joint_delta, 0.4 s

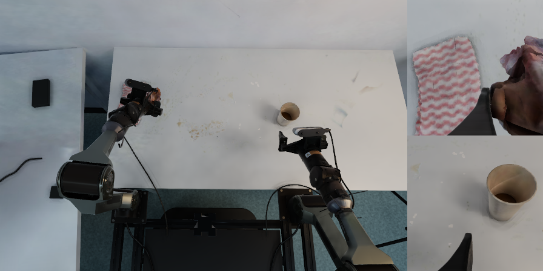R joints 3 49 -11 13 6 -18, 235 -272 126, 76 7 -65, 10 -100 1, 99. L joints -5 86 -39 -29 12 37, 348 248 104, 60 -13 -79, -26 -96 -4, 65. Camera -40 44 964, 30 0 -96, 3 -100 1

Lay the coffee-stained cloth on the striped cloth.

R497476540499428525501 L587542608812159091495
